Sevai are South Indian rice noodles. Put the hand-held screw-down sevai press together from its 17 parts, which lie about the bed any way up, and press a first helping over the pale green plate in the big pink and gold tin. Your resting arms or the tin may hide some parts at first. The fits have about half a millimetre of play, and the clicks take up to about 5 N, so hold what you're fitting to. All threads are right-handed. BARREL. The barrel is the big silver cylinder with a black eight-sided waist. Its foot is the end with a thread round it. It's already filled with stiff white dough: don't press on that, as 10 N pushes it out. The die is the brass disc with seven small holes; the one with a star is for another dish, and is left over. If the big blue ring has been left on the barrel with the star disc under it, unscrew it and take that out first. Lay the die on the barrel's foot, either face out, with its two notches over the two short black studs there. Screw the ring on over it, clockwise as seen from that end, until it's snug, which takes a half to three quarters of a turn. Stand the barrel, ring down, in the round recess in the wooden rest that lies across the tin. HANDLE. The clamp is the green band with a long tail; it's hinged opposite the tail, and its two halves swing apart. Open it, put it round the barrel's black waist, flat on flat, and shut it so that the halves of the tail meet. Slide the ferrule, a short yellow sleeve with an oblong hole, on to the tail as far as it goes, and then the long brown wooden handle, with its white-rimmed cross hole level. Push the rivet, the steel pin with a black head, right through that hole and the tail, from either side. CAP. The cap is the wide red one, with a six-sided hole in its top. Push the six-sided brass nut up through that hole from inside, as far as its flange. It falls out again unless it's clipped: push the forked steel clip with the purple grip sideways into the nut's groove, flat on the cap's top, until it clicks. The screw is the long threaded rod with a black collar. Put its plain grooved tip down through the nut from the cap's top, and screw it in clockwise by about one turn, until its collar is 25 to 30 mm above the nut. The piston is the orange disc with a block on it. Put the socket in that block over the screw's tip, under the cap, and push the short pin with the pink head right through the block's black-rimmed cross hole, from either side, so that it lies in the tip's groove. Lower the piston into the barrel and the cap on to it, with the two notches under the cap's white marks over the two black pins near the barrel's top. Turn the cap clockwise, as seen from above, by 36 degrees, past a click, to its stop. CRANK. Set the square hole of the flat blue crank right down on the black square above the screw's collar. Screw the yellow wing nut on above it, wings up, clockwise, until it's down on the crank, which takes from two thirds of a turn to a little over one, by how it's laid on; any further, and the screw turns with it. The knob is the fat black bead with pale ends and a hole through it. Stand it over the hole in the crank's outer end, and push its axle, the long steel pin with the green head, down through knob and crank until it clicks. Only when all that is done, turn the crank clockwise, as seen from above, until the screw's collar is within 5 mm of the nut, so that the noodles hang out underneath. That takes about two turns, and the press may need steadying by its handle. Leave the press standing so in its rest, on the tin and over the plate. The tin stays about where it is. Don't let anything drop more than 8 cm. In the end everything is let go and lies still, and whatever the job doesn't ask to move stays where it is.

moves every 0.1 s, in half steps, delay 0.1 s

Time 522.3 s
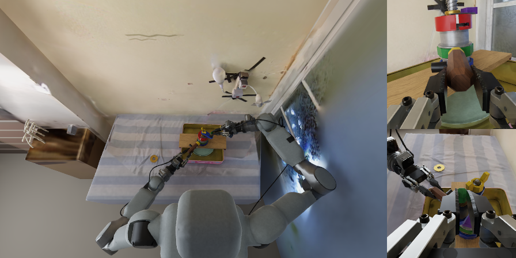C564 R522749361413550503504501600013e632711281 L491788349570499571571501430026e396758221

R500508500
R500510500
R500512500
R502514500
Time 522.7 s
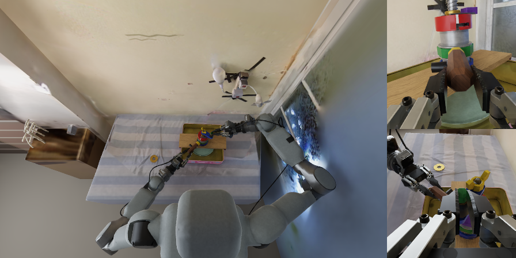C564 R522750361413549503504500600013e632711281 L491788349570499571571501430026e396758221

R500500500
R500500500500500500490
hold
hold
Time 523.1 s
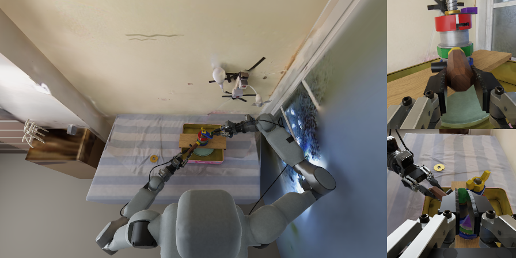C564 R522750361413549503504500600013e632711280 L491788349570499571571501430026e396758221

hold
R481504481
R462504461
R445504458
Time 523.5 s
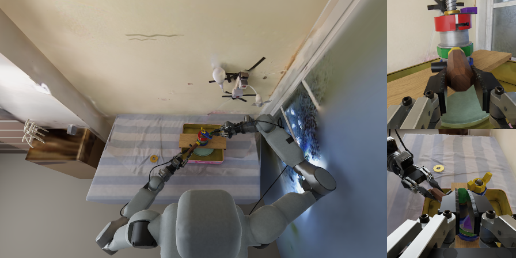C564 R518750358413549504504500600013e632711281 L491788349570499571571501430026e396758221

R438504470
R435502488
R436504502
R441504518
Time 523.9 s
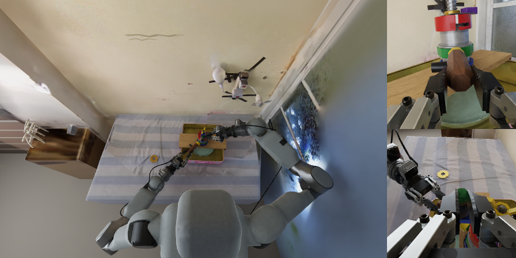C564 R507750355413549503504500600013e630713283 L491788349570499571571501430026e396758221

R446504533
R459502547
R468502556
R486502561
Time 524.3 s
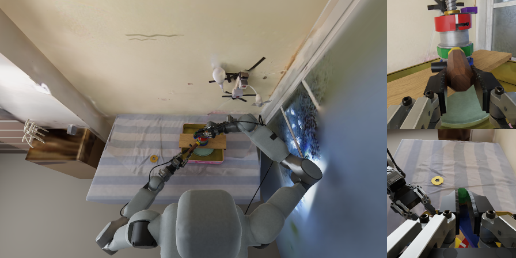C564 R496751364413549503504500600014e622715293 L491788349570499571571501430026e396758221

R498504566
R518504567
R530502564
R546504557
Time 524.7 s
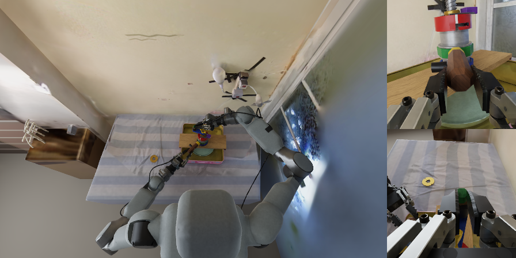C564 R498751375413549502503500600014e616715299 L491788349570499571571501430026e396758221

R557504548
R566506530
R569506517
R572508497
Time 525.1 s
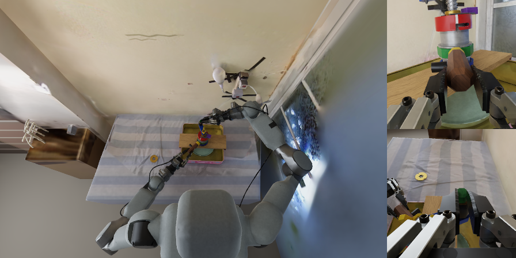C564 R507751381413549503503500600014e616714300 L491788349570499571571501430026e396758221

R571508483
R558508464
R549508451
R534508440
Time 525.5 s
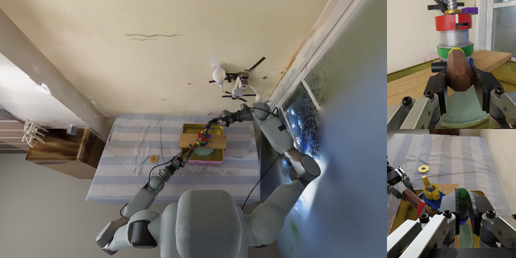C564 R521752376413549504504500600014e623713292 L491788349570499571571501430026e396758221

R520508433
R507506454
R495506458
R491506457
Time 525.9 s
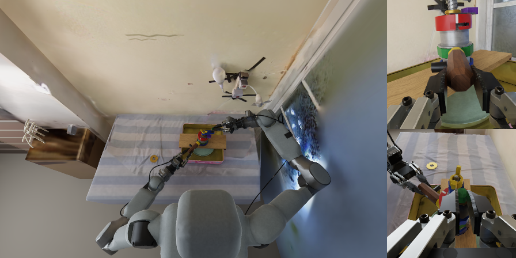C564 R523752368413549504504499600014e629712284 L491788349570499571571501430026e396758221

R491506451
R492506467
R490504475
R487504481
